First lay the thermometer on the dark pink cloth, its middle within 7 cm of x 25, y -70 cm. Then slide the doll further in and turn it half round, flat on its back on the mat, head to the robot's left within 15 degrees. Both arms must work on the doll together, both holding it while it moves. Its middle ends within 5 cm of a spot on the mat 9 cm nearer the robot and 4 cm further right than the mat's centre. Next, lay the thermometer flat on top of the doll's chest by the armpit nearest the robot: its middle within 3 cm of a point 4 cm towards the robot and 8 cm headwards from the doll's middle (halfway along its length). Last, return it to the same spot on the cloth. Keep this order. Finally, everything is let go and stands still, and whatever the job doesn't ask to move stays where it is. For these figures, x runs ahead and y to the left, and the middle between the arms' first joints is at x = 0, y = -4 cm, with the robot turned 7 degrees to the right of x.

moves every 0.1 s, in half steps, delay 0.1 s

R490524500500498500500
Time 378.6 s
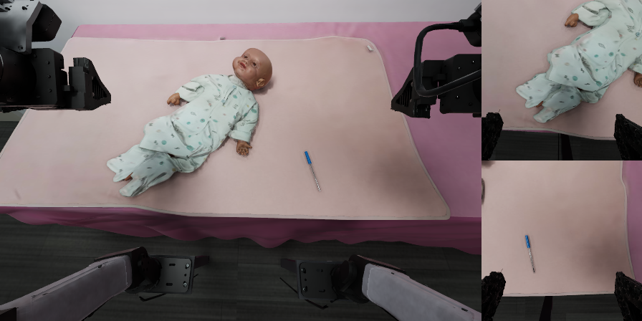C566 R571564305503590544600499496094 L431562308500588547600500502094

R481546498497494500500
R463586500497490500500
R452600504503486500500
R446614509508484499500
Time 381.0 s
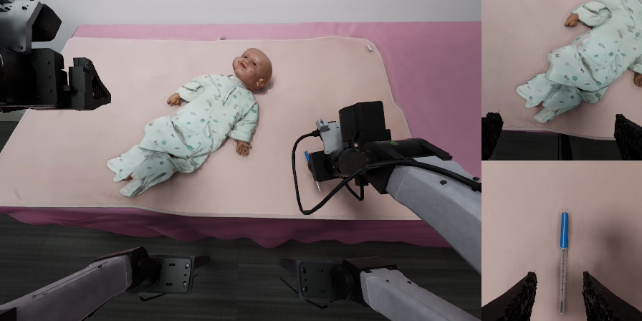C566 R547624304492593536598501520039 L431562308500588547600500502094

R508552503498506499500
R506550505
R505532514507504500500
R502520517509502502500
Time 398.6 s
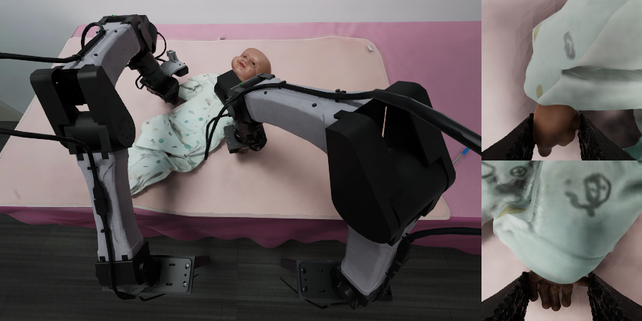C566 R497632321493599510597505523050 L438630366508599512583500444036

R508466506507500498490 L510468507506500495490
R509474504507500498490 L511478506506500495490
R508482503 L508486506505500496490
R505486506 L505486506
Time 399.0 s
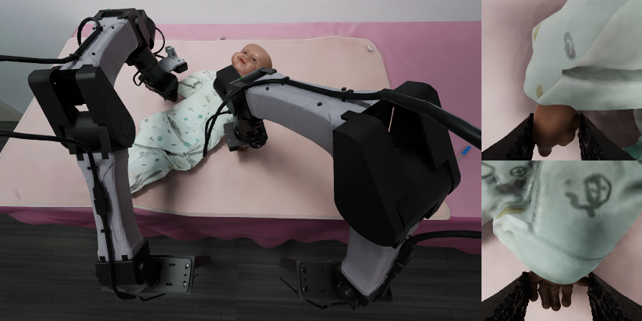C566 R498629321495599510597503522050 L439628366510599512583498444036

R501488508 L501486506
R498492509 L497488508
R496494509 L495488506
R494494508 L495488504
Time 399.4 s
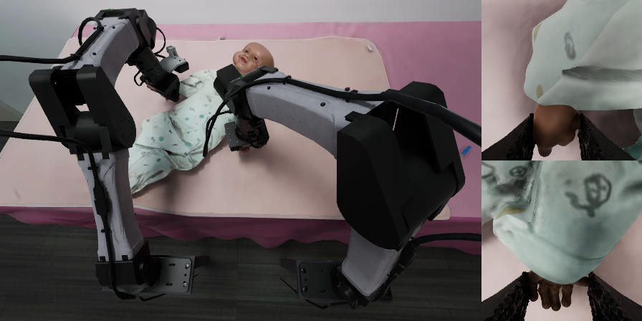C566 R499629321496599510598502522050 L440628366511599512582497443036

R494494508 L495488504
R500496507503496502490 L496492499
R501500506 L495496496502496501490
R507504508500490503490 L497504490500492503490
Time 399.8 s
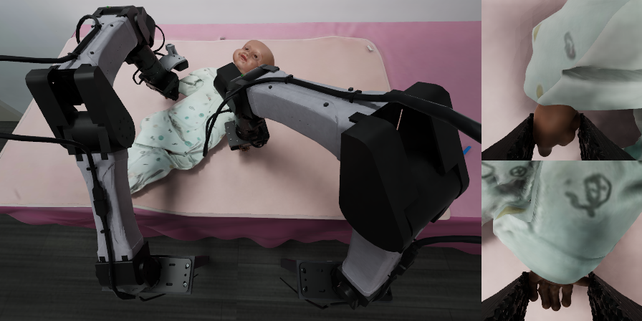C566 R499627321496599512597501523050 L440625366511598514583498444036

R511508508499486502490 L498508483499488502490
R519510512499480502490 L498512476499484502490
R525512514498478503490 L498512469499480502490
R530512517498472503490 L501512461498474503490
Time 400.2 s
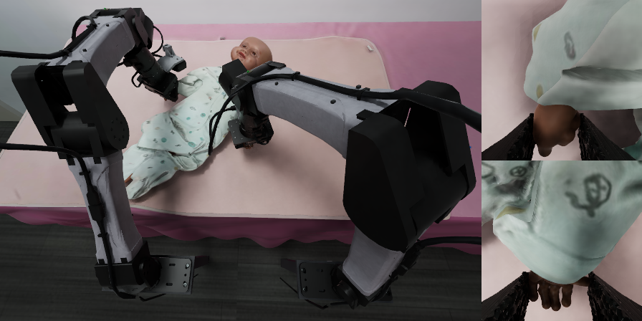C566 R503627323496599512595500531050 L440626362511598515587497451036

R534514521496468505490 L502510457499470504490
R538514526498464506490 L504510451499466504490
R541514528498460506490 L508512446499462504490
R539514531498458506490 L512512444501462506490
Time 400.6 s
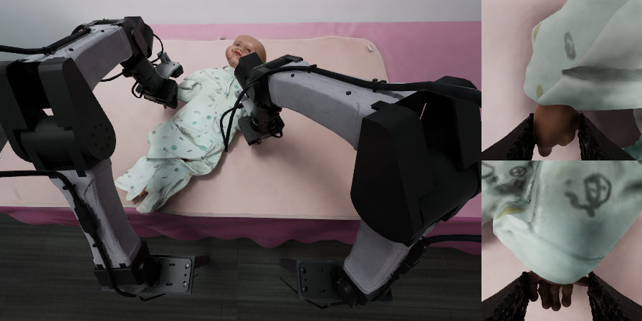C566 R509627327494599511588500547050 L441626354508598516595497468036

R535516536498458506490 L513512442501460506490
R530514540498456506490 L513512440499460504490
R525516546497456508490 L511512441501458506490
R516522552497454508490 L510516443500458507490
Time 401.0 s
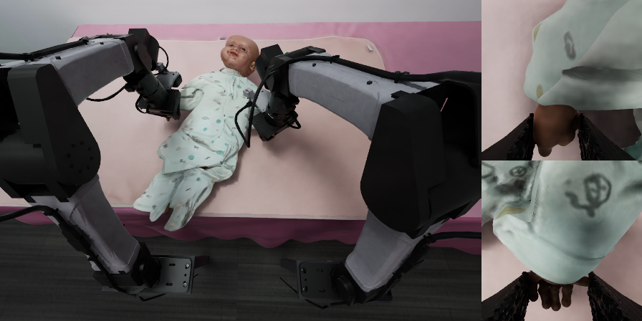C566 R518625330493599509577500564050 L445625343506598517599496488036

R509530552496454509490 L509522442498456509490
R504536548494456511490 L513526440498458509490
R503536547494456511490 L515526436497458510490
R498534546493456512490 L517524438497458510490
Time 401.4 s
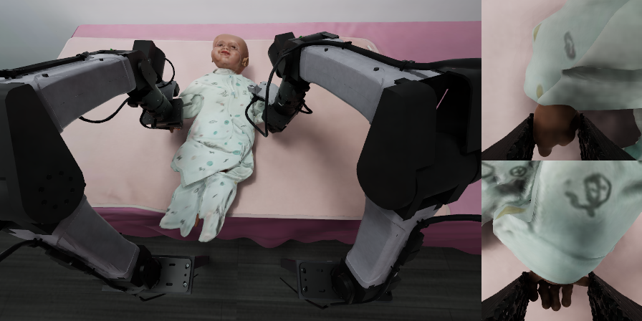C566 R523624336492599506560500580050 L449625332503598517599495511036

R494534548493456512490 L519522442499458512490
R488534546495456514490 L521522441499458512490
R486538542495456514490 L523522440499458512490
R481540538493458512490 L524522438498458513490
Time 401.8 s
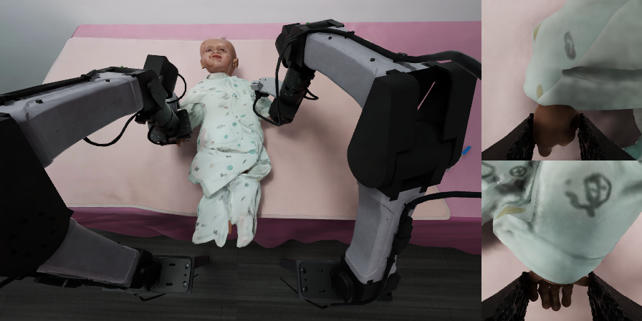C566 R526624342492600504540500592050 L455625322500599517594495533036

R477540538492458514490 L524524438498458513490
R471540536492458514490 L525524439498458513490
R469542532492458514490 L524524438496460515490
R468542519491470516490 L511522456496472515490
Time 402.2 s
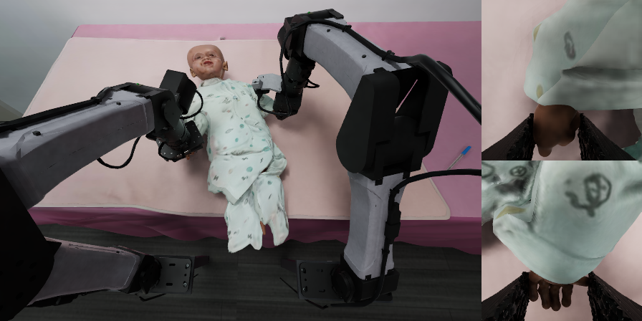C566 R527624348492600501519500598050 L462625312497599516585494553036

R468544513491474516490 L508522459496476515490
R466544512491478516490 L506522462495478516490
R465544514491478516490 L502524467497478518490
R464544511491480516490 L500524470495480516490
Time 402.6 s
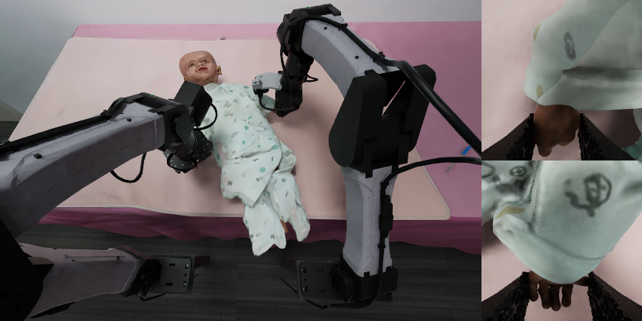C566 R527624350493600500506501600050 L467625306495599515577494563036

R464544508491484516490 L495524474497484518490
R462544507490486517490 L492524474497486518490
R462542507490488517490 L488522479497488518490
R461544506490490517490 L484522481496490519490
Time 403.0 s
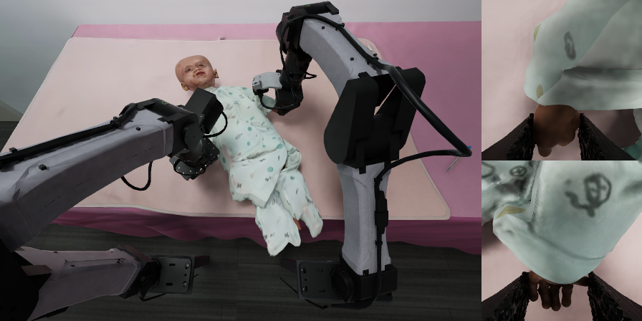C566 R526624351494600499499501600050 L470625303495599514572494569036

R460546503490490517490 L483522482496490519490
R460546503490490517490 L483524480496490519490
R460546503490492517490 L480524483496492519490
R459546502490492517490 L478524486497492520490
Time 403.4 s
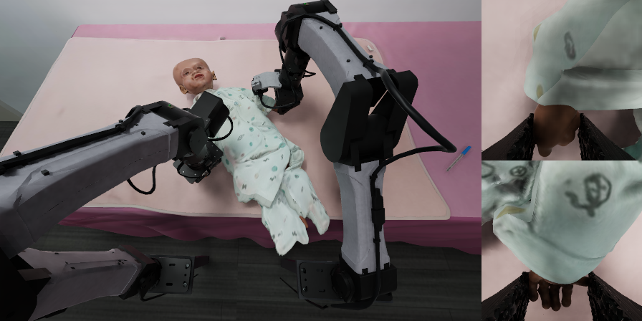C566 R526624352494600498494502600050 L472626301495599513569494572036

R460544500490496520490 L474524491497496520490
R460544500490496520490 L473522492497496520490
R461544499490498520490 L471522496497498520490
R460544500490498520490 L471522496497498520490
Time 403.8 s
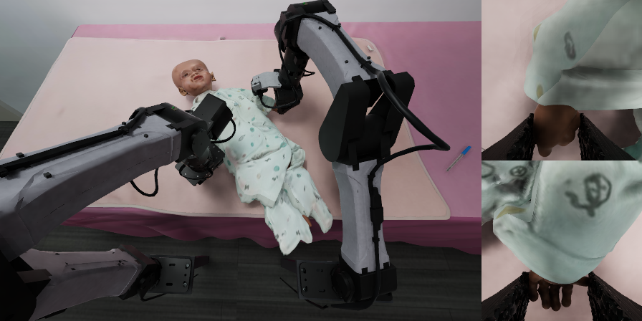C566 R526624352494600498493502600050 L473626300495599513568494573036

R463542500491500518490 L470522497498500519490
R467534501492500517490 L471522499498500519490
R474518501495502514490 L475518504501502518490
R481504506499504512490 L480514507502502517490
